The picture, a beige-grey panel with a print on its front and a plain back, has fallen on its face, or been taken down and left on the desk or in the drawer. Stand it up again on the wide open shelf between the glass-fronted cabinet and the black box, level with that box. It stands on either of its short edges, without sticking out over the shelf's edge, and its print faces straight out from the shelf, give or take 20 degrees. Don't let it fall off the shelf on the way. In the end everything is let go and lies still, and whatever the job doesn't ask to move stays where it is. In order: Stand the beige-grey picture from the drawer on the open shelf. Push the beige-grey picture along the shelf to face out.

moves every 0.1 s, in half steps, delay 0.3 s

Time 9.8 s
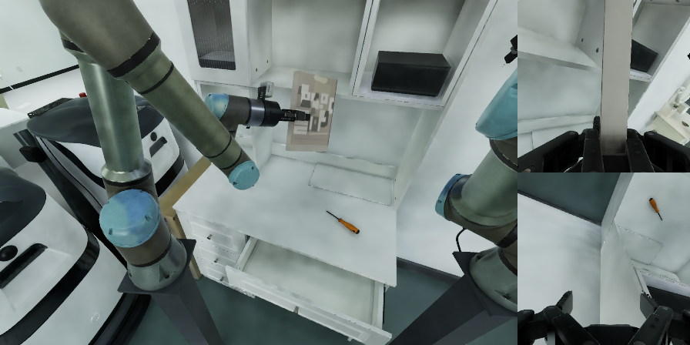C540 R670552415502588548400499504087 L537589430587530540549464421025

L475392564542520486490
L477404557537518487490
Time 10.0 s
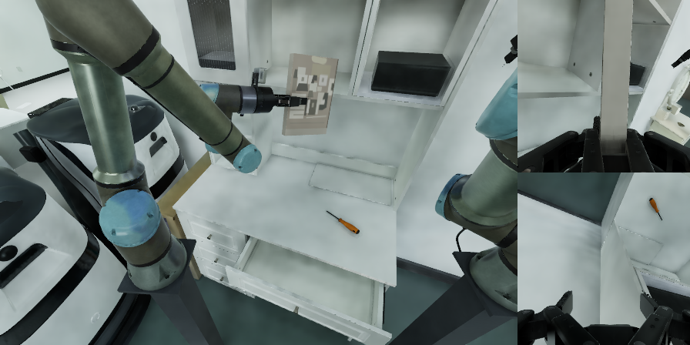C540 R670552415502588548400499504087 L535578437591519537541474412025

L484434540526512493490
L488454528517508495490
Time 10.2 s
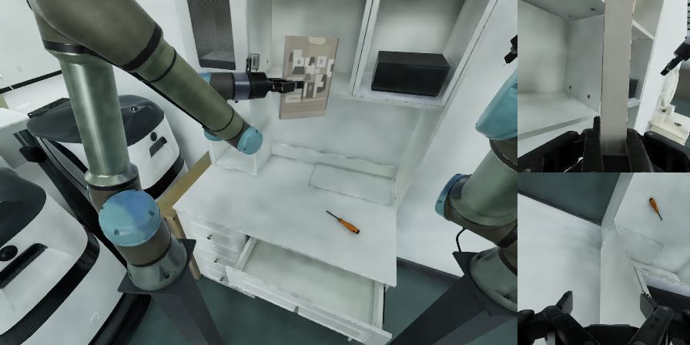C540 R670552415502588548400499504087 L533567444594510532533486407025

L496482511507504497490
L499492506
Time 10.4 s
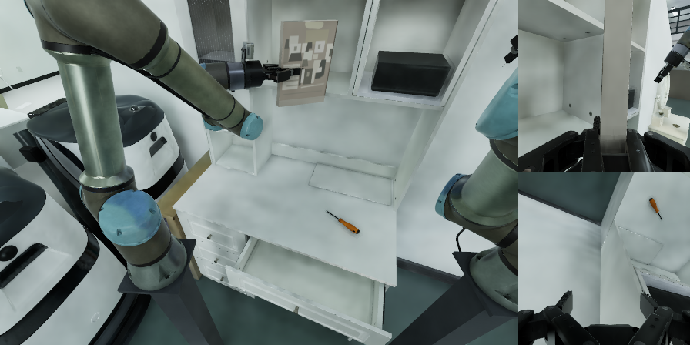C540 R670552415502588548400499504087 L531559448596503528528495404025

hold
hold
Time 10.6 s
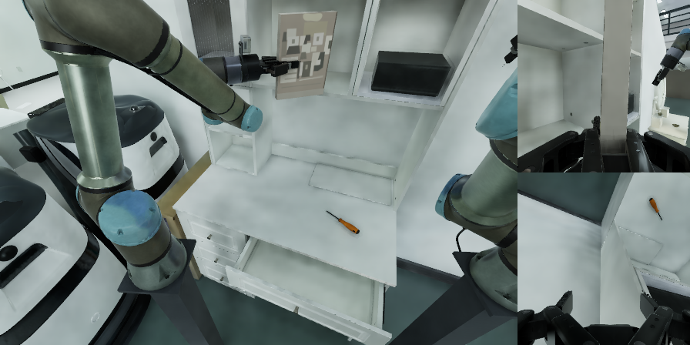C540 R670552415502588548400499504087 L530555451597501526526499403025

hold
L508498510
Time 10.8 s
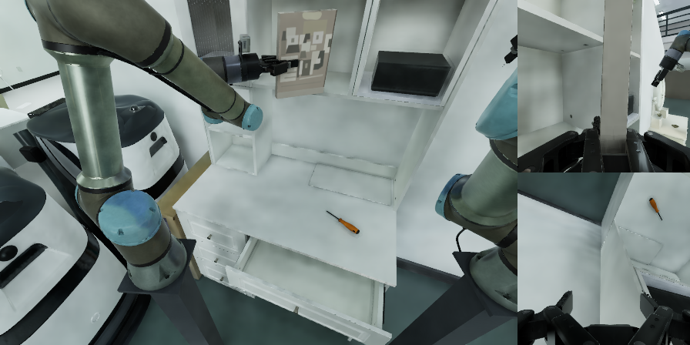C540 R670552415502588548400499504087 L530555451597500525525500403025

L517498520
L538498546500502500490
L550498565500506500490
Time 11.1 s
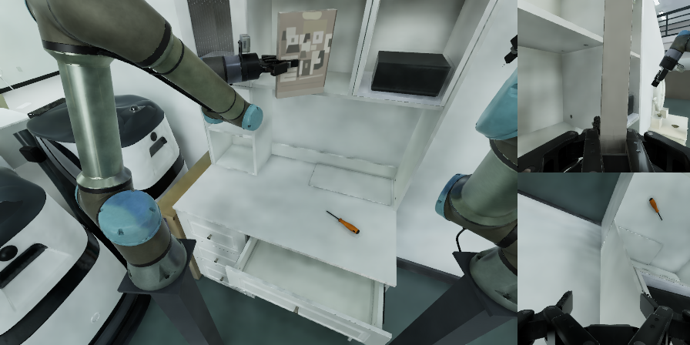C540 R670552415502588548400499504087 L530555451597500525525500403025

L564498580498508500490
L565500582498506500490
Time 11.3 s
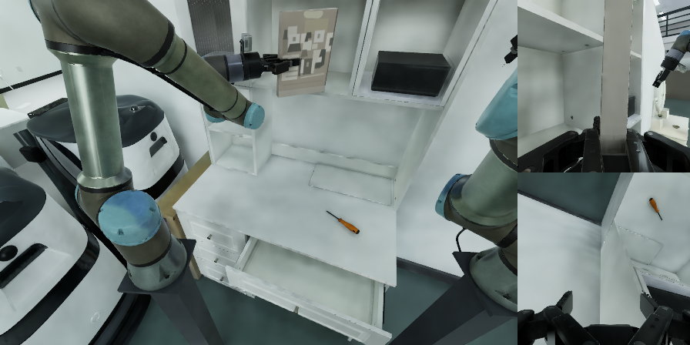C540 R670552415502588548400499504087 L532554453597500525525500403025

L567500582498506500490
L567500584500506500490
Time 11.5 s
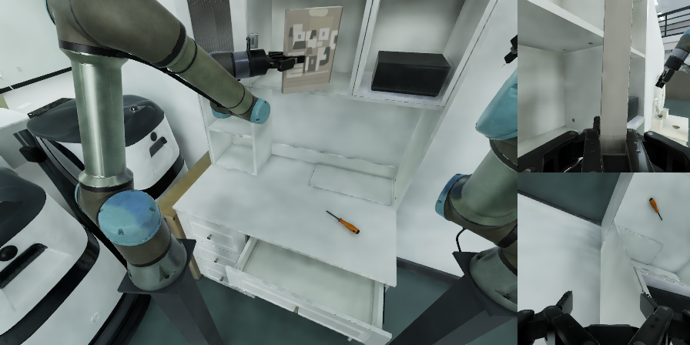C540 R670552415502588548400499504087 L537554460597500523523500403025

L562502579500506500490
L558504577500506500490
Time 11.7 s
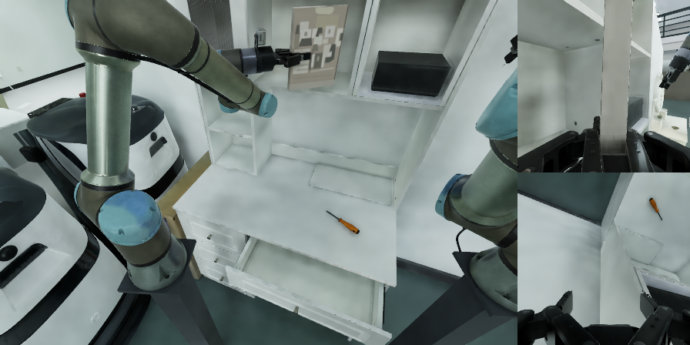C540 R670552415502588548400499504087 L543554467598499521521499402025

L545514562
L537520552
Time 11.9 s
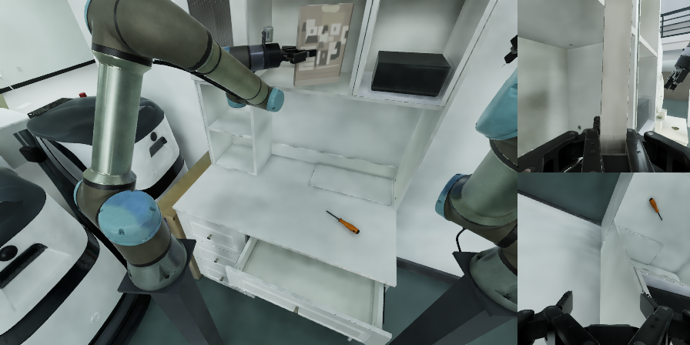C540 R670552415502588548400499504087 L549554475598499519519499402025

L524524535
L517520530
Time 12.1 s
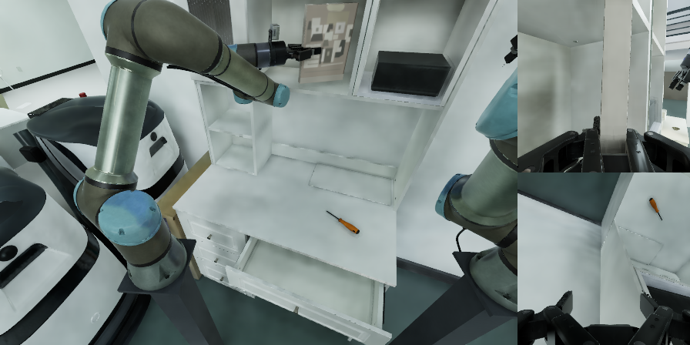C540 R670552415502588548400499504087 L554554482598499517517499402025

L507514516
L503506507
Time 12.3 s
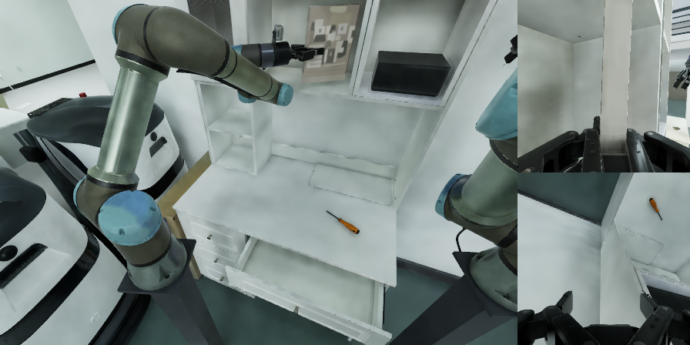C540 R670552415502588548400499504087 L558556486599499517517499401025

hold
hold
